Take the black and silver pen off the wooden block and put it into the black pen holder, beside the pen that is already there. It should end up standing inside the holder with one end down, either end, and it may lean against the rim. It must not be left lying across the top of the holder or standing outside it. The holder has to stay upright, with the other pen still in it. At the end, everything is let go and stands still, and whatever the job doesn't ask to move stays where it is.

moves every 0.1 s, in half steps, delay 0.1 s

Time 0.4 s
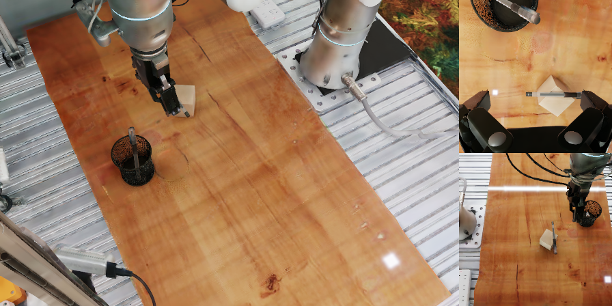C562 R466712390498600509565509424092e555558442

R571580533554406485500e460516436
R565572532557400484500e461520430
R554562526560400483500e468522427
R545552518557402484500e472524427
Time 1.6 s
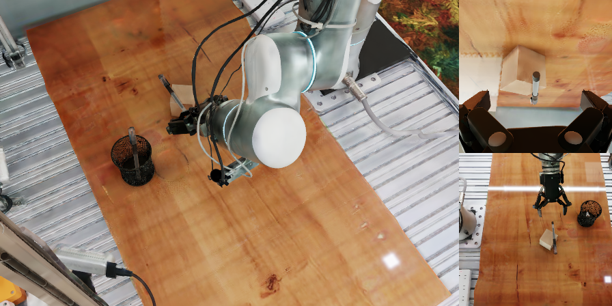C562 R480731397461572557582500557092e544566417

hold
R496510507502502501460
R490518513502504501460
R488524518503502499460
R488520518501502498460
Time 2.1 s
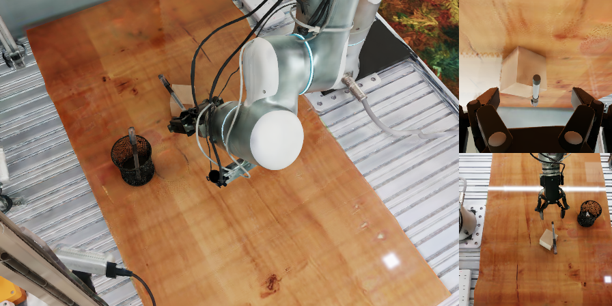C562 R479732397461572558583500556076e543567416

R492514518500502500466
R492514518500502500474
R493516517500502500487
R493512517
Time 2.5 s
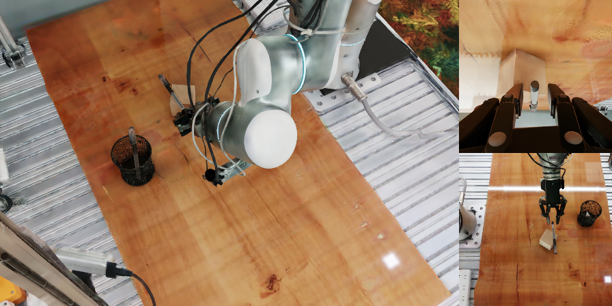C562 R477736399461572557583500556026e541568414

R494508515
R496508511
R498506508500500500474
R499504506500500500474
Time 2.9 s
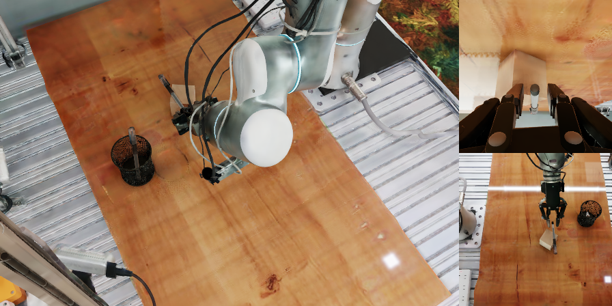C562 R476737401461572558583500556026e540568414

R499502506500502500474
R497500505502502501489
R498492503500502500489
R499484502500502500489
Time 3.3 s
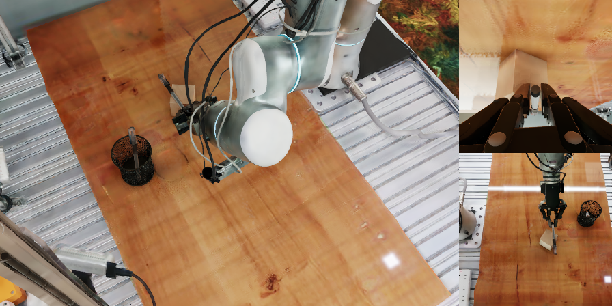C562 R476738402461572558583499556010e540568414

R498464499
R498452495
R497464489
R497482489
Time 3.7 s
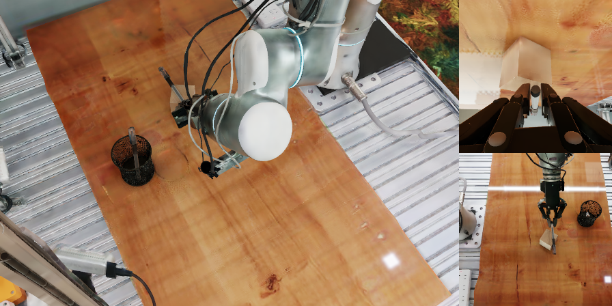C562 R477733403462571559583498555010e542566417

R498494495
hold
hold
R497482494
R493466492
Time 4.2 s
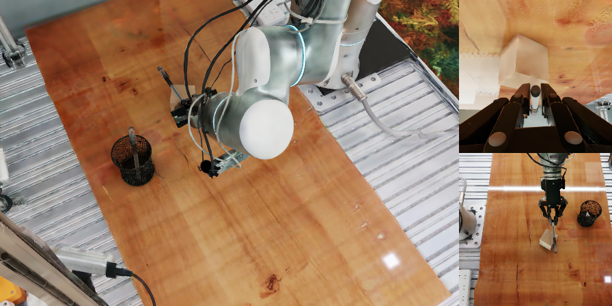C562 R476731402462572559583499555010e544565419

R484452475491498495490
R479446463483498490490
R471440454472500484490
R465438448467498481490
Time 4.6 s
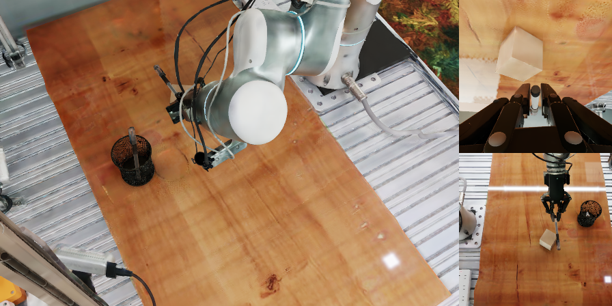C562 R475723398466578553582496557010e548562426

R457436446465500480490
R455436445465500480490
R451438440465502480490
R450438438465502480490
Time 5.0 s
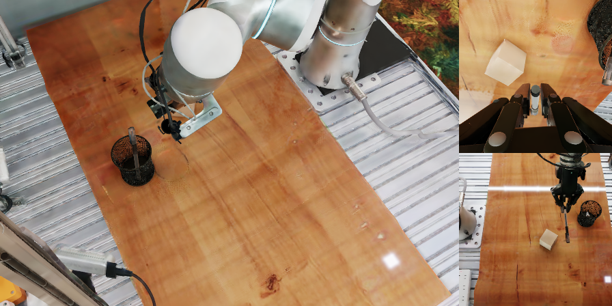C562 R471715390479591537579494560010e552559436

R448440437467500481490
R448442441468500480490
R450446442468500480490
R448450446468502480490
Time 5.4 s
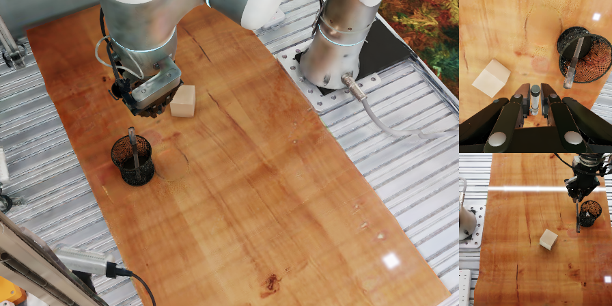C562 R464704378497599512577495564010e551559440

R449454451468502480490
R449458456467502477490
R451462461469502478490
R449464464469502478490
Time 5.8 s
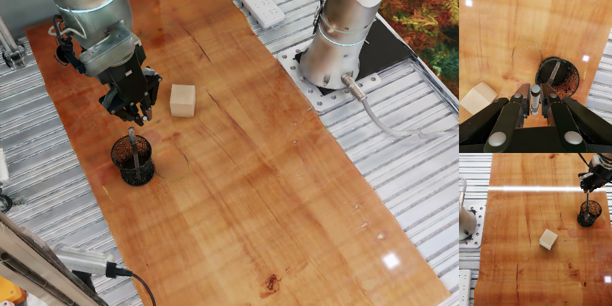C562 R460697368514599490574496567010e545561439

R454470467469500478490
R456474473469502478490
R462480479470502476490
R465484485470500476490
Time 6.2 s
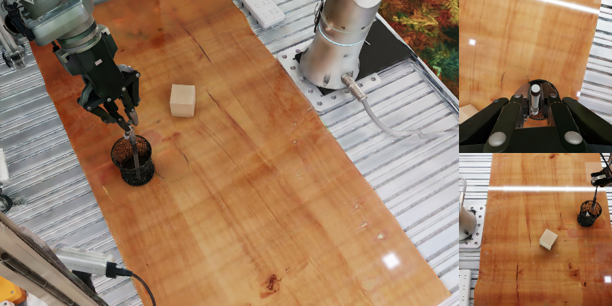C562 R455691361531590470572498569010e533565439

R469490490474500481490
R473494494481500485490
R486498497489500491490
R490500497
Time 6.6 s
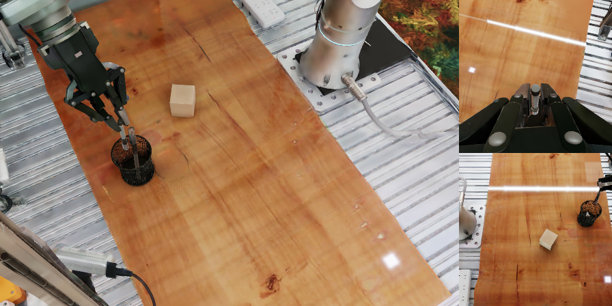C562 R452689359542580457572500570010e523571441

hold
hold
hold
hold
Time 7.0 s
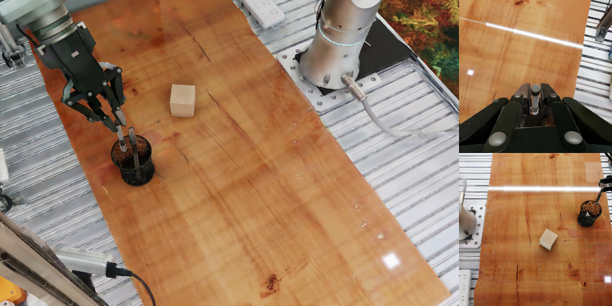C562 R451689358543579456572501570010e521572441

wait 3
R497512501
R496524503
R497534505
R499536506504502497490
R501538507
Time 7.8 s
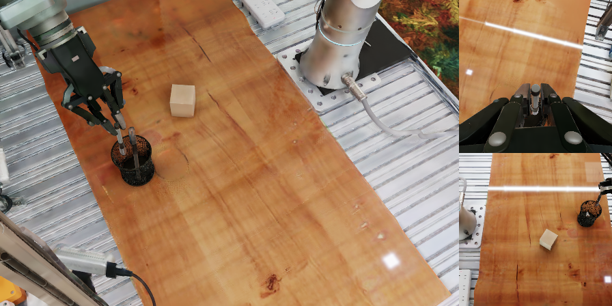C562 R450693358543579455572501570010e520573440

R497536505
R499536506
R499528506
R501528507
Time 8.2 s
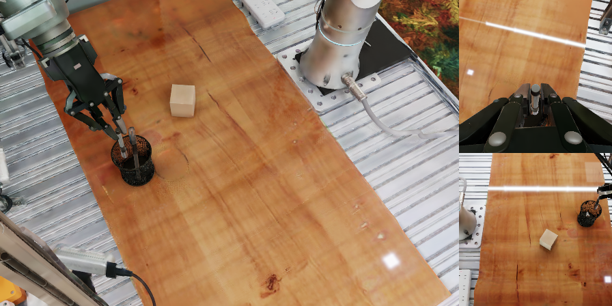C562 R450698359543579456572500569010e518574440

R499532506
R499536506
R501538507
R500538509
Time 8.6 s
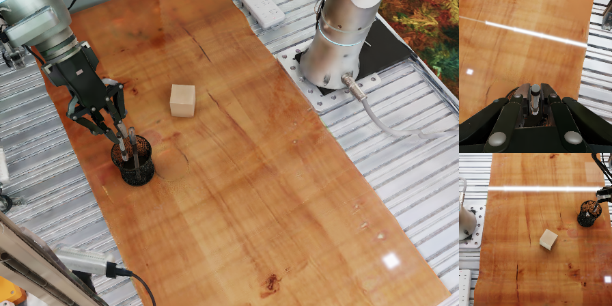C562 R449702359543579456572500569010e516576439

R500538509
R498538508
R499528506
R499528506
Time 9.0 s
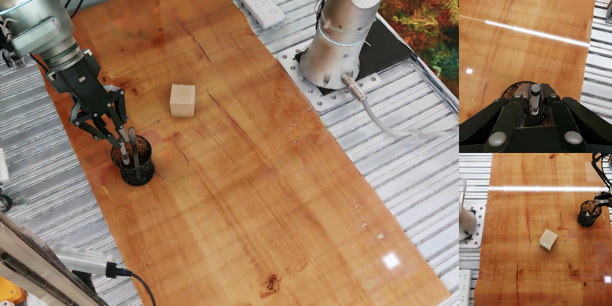C562 R449709360543579456572500569010e514577439

R499530506
R498536508
R500538509
R500534509
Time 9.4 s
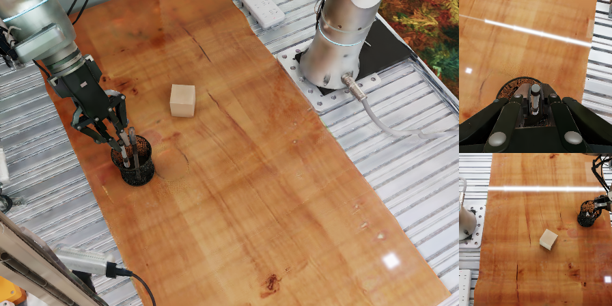C562 R448714360543579456572500569010e511579438

R501530507
R498530508
R499524506
R501518507
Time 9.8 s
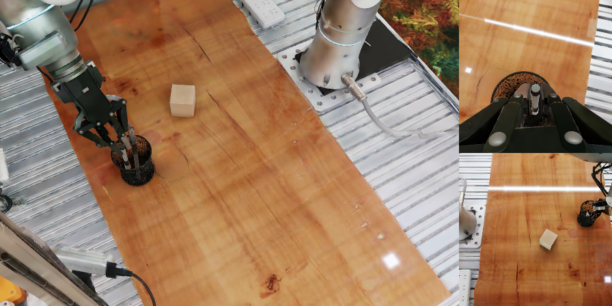C562 R448719361543579456572500569010e509581438

R499510506500500500531
R500506504500500500531
R492490509500500500540
R489474512502500501531
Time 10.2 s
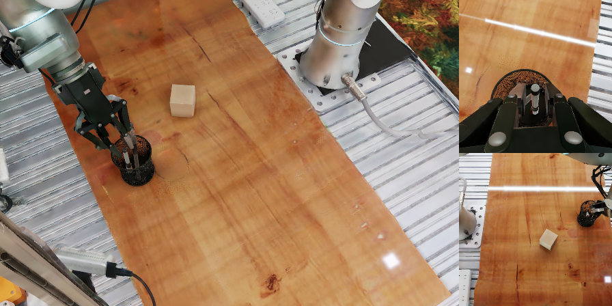C562 R448720362544578456572499570027e509582438

R475442520502502501540
R467414525501502503540
R456404530500502504540
R454404529500502504531
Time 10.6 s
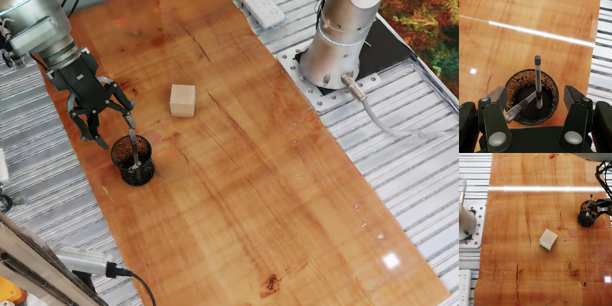C562 R447712365545578457572497570062e510580439

R468440516498500503517
R478472506498500503505
R495496502
R500500500
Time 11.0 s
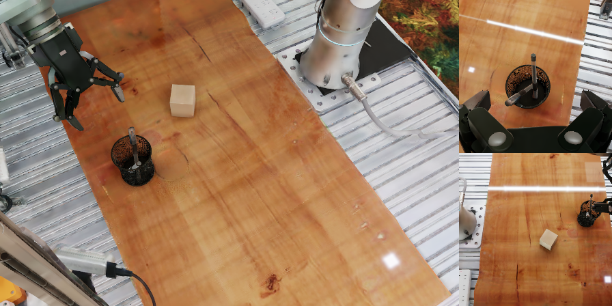C562 R441700368543579456572499570092e512579442

R502502501
hold
hold
hold
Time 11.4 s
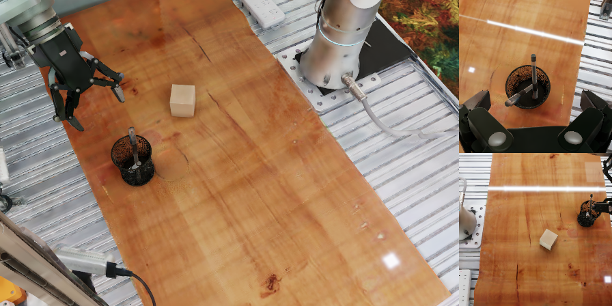C562 R441700368544579456572499570092e512579442

hold
hold
hold
hold
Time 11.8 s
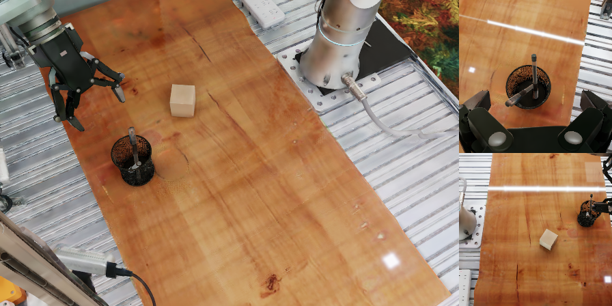C562 R441700368544579456572499570092e512579442

hold
hold
hold
hold
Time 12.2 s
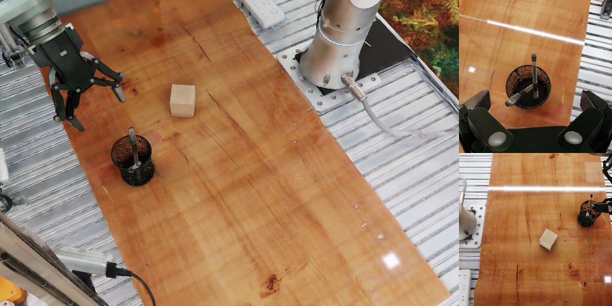C562 R441700368543579456572499570092e512579442

done
